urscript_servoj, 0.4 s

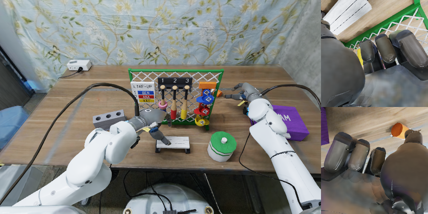R joints -57 -17 -1 -97 -42 -25 9, 641 -318 66, 48 35 -80, -63 78 -4, 55, tips -59 -129 237, -59 -198 238, -21 -139 139, -2 -145 134, 13 -153 126. L joints 66 44 38 -141 61 32 -30, 378 10 104, -1 -28 -96, 100 -4 0, 68, tips -60 132 219, -63 216 220, -21 151 135, -3 156 125, 14 163 110. Camera 24 20 630, 69 2 -73, 1 -100 -2
servoj([-0.9961, -0.2946, -0.0237, -1.6855, -0.7326, -0.4333, 0.1610]) # right
rq_move(107) # right
set_thumb([-0.059, -0.129, 0.237]) # right
set_index([-0.059, -0.198, 0.238]) # right
set_middle([-0.021, -0.139, 0.139]) # right
set_ring([-0.002, -0.145, 0.134]) # right
set_little([0.013, -0.153, 0.126]) # right
servoj([1.1473, 0.7747, 0.6709, -2.4579, 1.0689, 0.5639, -0.5269]) # left
rq_move(73) # left
set_thumb([-0.060, 0.132, 0.219]) # left
set_index([-0.063, 0.216, 0.220]) # left
set_middle([-0.021, 0.151, 0.135]) # left
set_ring([-0.003, 0.156, 0.125]) # left
set_little([0.014, 0.163, 0.110]) # left

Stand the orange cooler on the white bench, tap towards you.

servoj([-0.8776, -0.1993, -0.0324, -1.4042, -0.6605, -0.2620, -0.0435]) # right
rq_move(105) # right
rq_move(66) # left
set_thumb([-0.060, 0.133, 0.219]) # left
set_index([-0.062, 0.215, 0.220]) # left
